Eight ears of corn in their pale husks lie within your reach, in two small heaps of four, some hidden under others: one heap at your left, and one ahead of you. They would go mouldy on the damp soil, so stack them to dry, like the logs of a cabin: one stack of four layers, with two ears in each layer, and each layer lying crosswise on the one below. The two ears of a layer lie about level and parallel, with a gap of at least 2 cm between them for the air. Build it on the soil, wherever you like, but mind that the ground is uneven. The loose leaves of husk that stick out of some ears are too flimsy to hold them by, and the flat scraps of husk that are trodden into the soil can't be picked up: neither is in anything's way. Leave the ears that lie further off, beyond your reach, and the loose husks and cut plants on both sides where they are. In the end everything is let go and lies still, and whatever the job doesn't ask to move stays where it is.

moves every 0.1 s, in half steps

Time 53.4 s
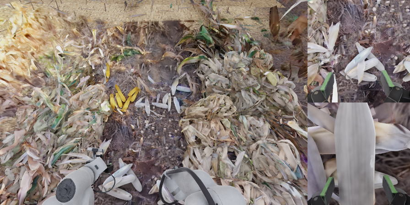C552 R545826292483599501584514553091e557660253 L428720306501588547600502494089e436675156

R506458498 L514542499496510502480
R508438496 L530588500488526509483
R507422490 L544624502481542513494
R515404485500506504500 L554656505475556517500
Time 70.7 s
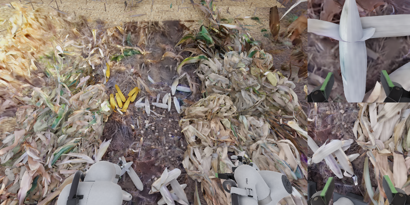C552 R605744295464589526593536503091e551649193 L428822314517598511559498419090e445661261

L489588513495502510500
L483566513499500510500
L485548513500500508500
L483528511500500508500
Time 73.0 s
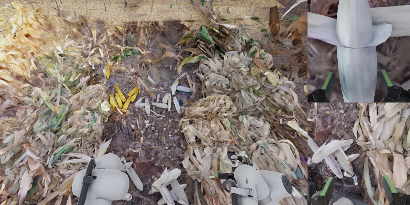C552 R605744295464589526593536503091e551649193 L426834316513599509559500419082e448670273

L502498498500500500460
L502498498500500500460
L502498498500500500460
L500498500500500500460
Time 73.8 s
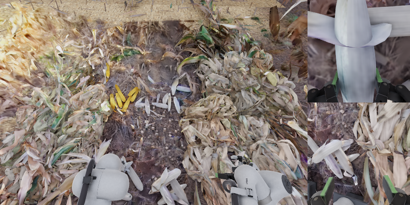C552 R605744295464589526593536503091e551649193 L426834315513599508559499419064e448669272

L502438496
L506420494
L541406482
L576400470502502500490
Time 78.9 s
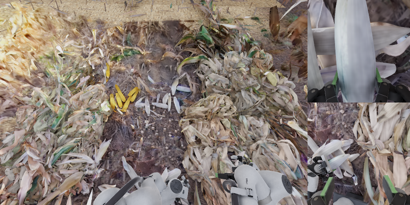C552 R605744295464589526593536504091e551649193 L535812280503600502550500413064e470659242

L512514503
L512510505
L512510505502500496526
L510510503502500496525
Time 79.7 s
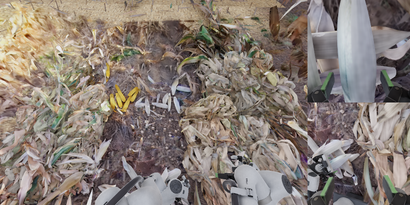C552 R605744295464589526593536504091e551649193 L536813280505600503549500413089e471659243

L498506498
hold
hold
hold
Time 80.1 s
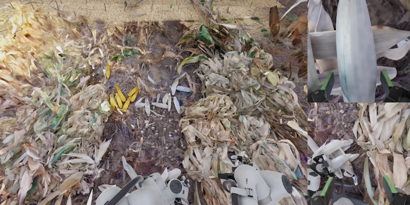C552 R605744295464589526593536504091e551649193 L536814280505600503549500413089e472660243

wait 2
L498480498
L498460498
L496438496
L492420492
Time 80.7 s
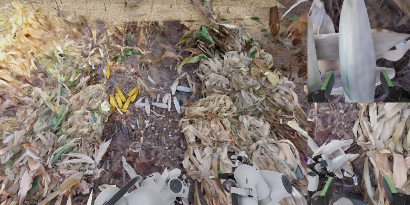C552 R605744295464589526593536504091e551649193 L538811281507600503550499413089e470659242

L465412492500506504500
L441410491498510504500
L388428494496518504500
L342448497494526504500
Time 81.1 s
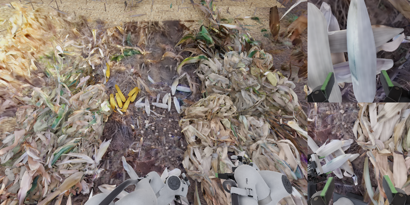C552 R605744295464589526593536504091e551649193 L532801283507600502544499410089e462654237

L306470499494534504500
L292484498494536502500
L291492496494538502500
L297498495494540500500
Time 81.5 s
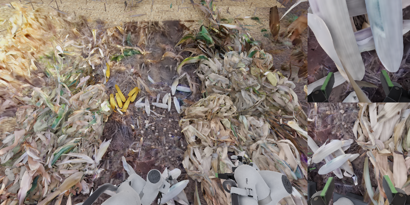C552 R605744295464590526593536504091e551649193 L504801287506600498528497404089e450650232

L305502495494540498500
L311506495494540496500
L315508494494540496500
L319510494494540496500
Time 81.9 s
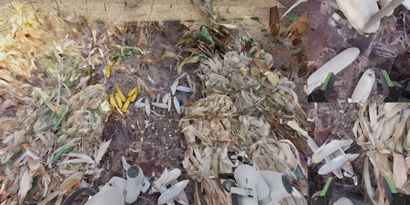C552 R605744295464589526593536504091e551649193 L474804290506600494508494401089e442648230

L321514492494540496500
L323516492492542496500
L325522488492542498500
L327528484490542499500
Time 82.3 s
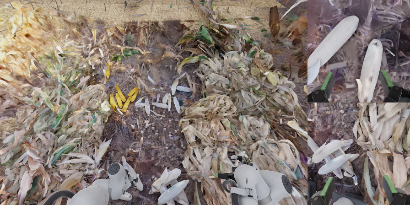C552 R605744295464589526593536504091e551649193 L447807292506600492488493401089e435648231

L342538475490540499500
L358546468488536501500
L398548464490528501500
L432548462494520502500
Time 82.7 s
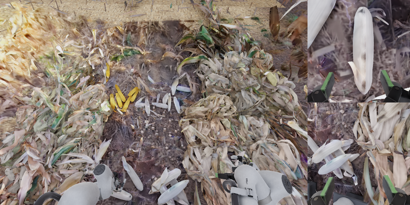C552 R605744295464589526593536504091e551649193 L426812288505599488473490404089e433650236

L466536470496512502500
L487524479496508502500
L497514484
L503506490
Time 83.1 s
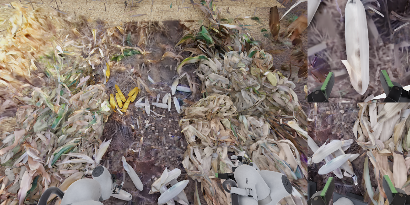C552 R605744295464589526593536504091e551649193 L423815286504599486469488406089e435651242

L506502494
L506502494
L506502494
L506502494
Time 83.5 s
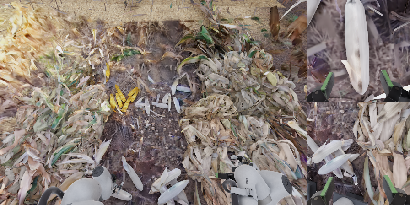C552 R605744295464589526593536504091e551649193 L423816286504599486469488406089e435651242

L506502494
L506502496
L504500496
hold
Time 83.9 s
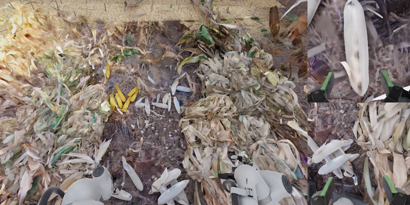C552 R605744295464589526593536504091e551649193 L423816285504599486468488406089e435651242

hold
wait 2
L502522498
L502546494
L501578488
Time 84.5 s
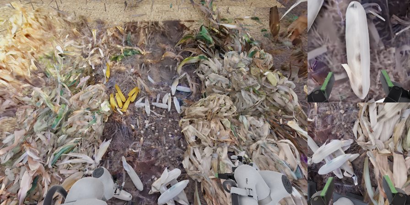C552 R605744295464590526593536504091e551649193 L425818285506599488470490405089e437653246

L495604482496500504500
L491608484494502504500
L492606492
L494588502e436576612
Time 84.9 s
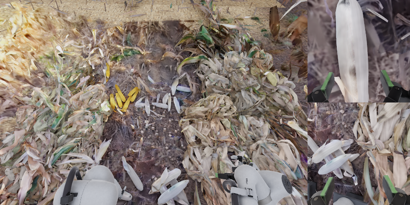C552 R605744295464590526593536504091e551649193 L425831280502599486469487406089e439661262

L496572508e429564584
L499546512
L501526514
L505512516
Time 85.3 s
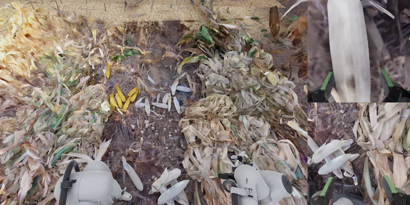C552 R605744295464590526593536504091e551649193 L424838280503599484468486406089e432667271

L507506516
L505504516
L501504510
L498504506
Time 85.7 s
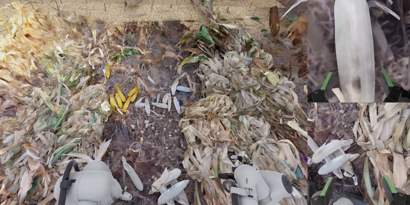C552 R605744295464590526593536504091e551649193 L425838281504599485469487406089e431668271

hold
hold
hold
hold
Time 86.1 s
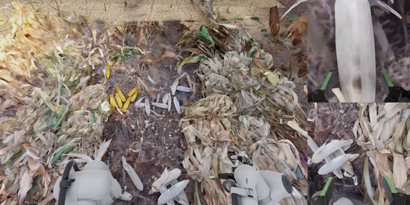C552 R605744295464590526593536504091e551649193 L424838282504599485469487406089e431668272

hold
hold
L500498500500500500460
L500498500500500500460
L500498500500500500460
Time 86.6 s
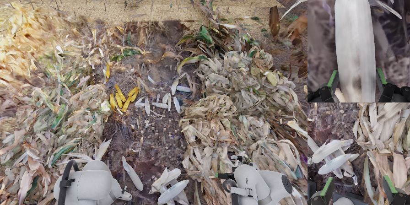C552 R605744295464590526593536504091e551649193 L424838282504599485469487406070e431668272

L500498500500500500460
L500498500500500500460
L500498498500500500460
L500498498500500500460
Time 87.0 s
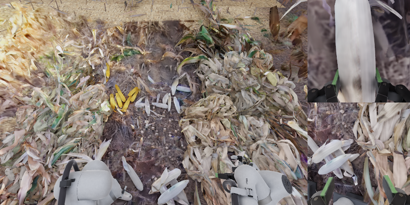C552 R605744295464590526593536504091e551649193 L424838282504599485469487406064e431668272

L500498498500500500460
L500480500
L498460500
L498432504e536438420
L502408508502504498490e544416385
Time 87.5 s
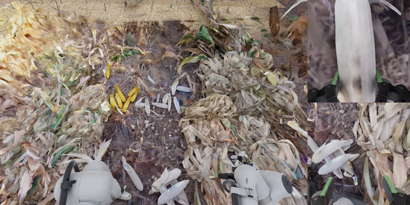C552 R605744295464590526593536504091e551649193 L423836283502599485469487406064e433666269

L505372526504510496490
L508346542504516496490
L563342545506522494490
L616344540508524492490
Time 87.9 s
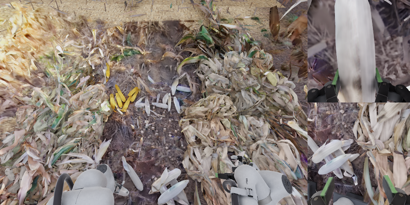C552 R605744295464590526593536504091e551649193 L423820291499599487460487409064e438655251

L665364519507526490490
L686384504505526490490
L688404491504528492490
L686416490504528494490
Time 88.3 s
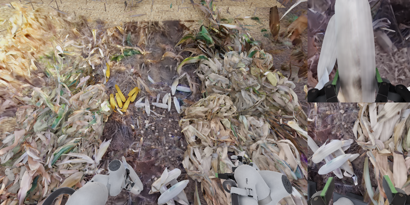C552 R605744295464590526593536504091e551649193 L449804295500600491447492415064e436648231

L682422490504528496490
L680426492504528498490
L682426496502528498490
L684428500502528498490
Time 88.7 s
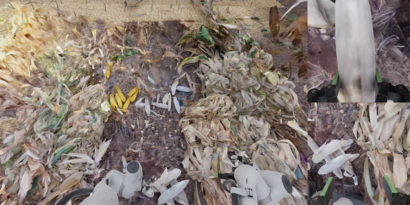C552 R605744295464590526593536504091e551649193 L476795294500600495434496425064e438648224

L684430500500528498490
L684432502500528498490
L686440502498528498490
L688448503498526500490
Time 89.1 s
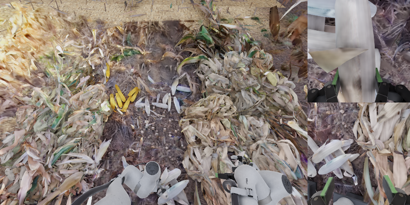C552 R605744295464590526593536504091e551649193 L503786294501600499423500436064e443648224

L691462505498526500490
L693472505498526502490
L673496506496524502490
L653518509496522504490
